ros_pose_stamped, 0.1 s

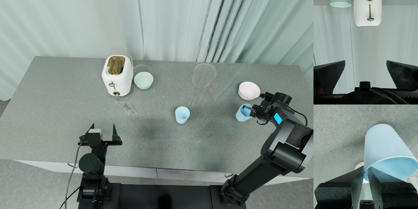R 379 -458 123, 49 -9 -87, 37 92 11, 6. L 246 261 249, 100 3 -9, -3 100 2, 83. Camera -28 20 923, 49 3 -87, 2 -100 -2
right_pose: {position: {x: 0.3793, y: -0.4579, z: 0.1231}, orientation: {x: 0.196, y: 0.947, z: 0.005, w: 0.255}}
right_gripper: {position: 0.0056}
left_pose: {position: {x: 0.2457, y: 0.2614, z: 0.2489}, orientation: {x: -0.004, y: 0.739, z: 0.019, w: 0.674}}
left_gripper: {position: 0.0832}

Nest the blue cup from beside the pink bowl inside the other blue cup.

right_pose: {position: {x: 0.3827, y: -0.4177, z: 0.1451}, orientation: {x: 0.144, y: 0.957, z: 0.024, w: 0.253}}
right_gripper: {position: 0.0000}
